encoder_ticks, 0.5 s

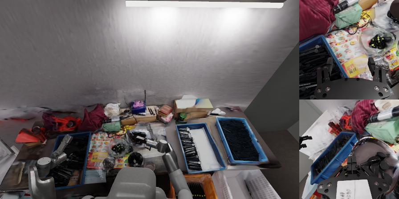R joints 26 10 -28 -81 52 37 32, 497 105 196, 31 95 -4, 73 -27 -63, 1. L joints 24 43 -56 -119 -17 58 -68, 360 436 258, 78 -30 -56, -35 -93 0, 70. Camera -89 -31 1218, 70 1 -71, 5 -100 4
2347,2163,1725,1132,2638,2466,2412,1,2316,2535,1411,697,1852,2703,1279,70

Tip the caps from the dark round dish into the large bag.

2344,2154,1758,1192,2688,2462,2466,0,2316,2535,1411,697,1852,2703,1279,70
